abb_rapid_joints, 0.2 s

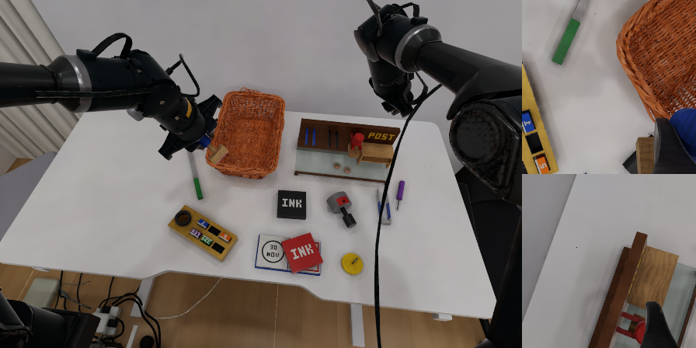R joints 18 124 -107 -34 68 98, 497 -273 261, 30 -44 -85, -92 -38 -13, 36. L joints -32 100 -66 19 38 -100, 367 126 239, 38 -5 -92, 73 -60 33, 25. Camera -1 -35 681, 55 6 -83, 10 -99 0
T_ROB_R: MoveAbsJ [17.5,124.3,-107.0,-34.1,68.0,97.8], vmax, fine, tool0;
T_ROB_R: g_MoveTo 36.3;
T_ROB_L: MoveAbsJ [-31.6,99.8,-65.8,19.3,37.7,-100.1], vmax, fine, tool0;
T_ROB_L: g_MoveTo 25.3;

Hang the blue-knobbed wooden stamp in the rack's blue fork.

T_ROB_R: g_MoveTo 36.8;
T_ROB_L: MoveAbsJ [-43.9,108.1,-74.4,37.5,40.9,-102.6], vmax, fine, tool0;
T_ROB_L: g_MoveTo 12.6;
